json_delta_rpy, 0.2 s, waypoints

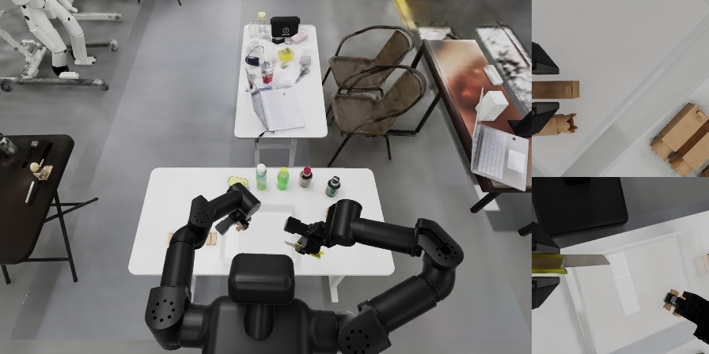R 321 -138 248, 11 33 -94, 97 -25 2, 23. L 496 117 28, 4 3 -100, 69 72 5, 30. Camera -91 -18 1378, 54 2 -84, 4 -100 0

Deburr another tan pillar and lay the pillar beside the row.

{"right": {"position": {"x": 0.2, "y": 0.2, "z": 0.2}, "grip": 0.00}, "left": {"position": {"x": 0.3, "y": 1.3, "z": -6.3}, "rotation": {"roll": 0.1, "pitch": 0.0, "yaw": 0.0}}}
